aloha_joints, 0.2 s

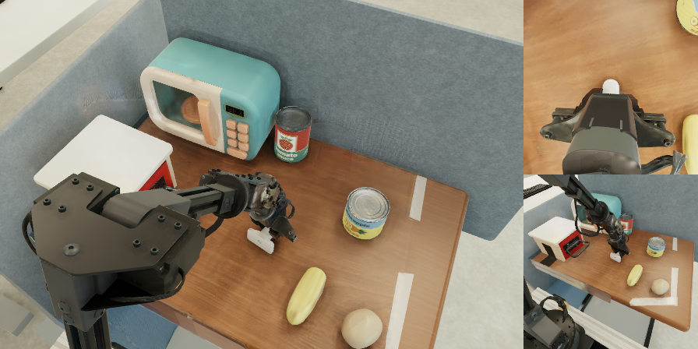R joints 3 16 31 -4 22 16, 334 10 19, 29 1 -96, -15 -99 -6, 19. Camera 21 -146 596, 54 30 -78, 48 -88 0
[0.059, 0.276, 0.539, -0.074, 0.384, 0.279, 0.38]

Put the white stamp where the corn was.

[0.058, 0.277, 0.539, -0.068, 0.382, 0.268, 0.99]
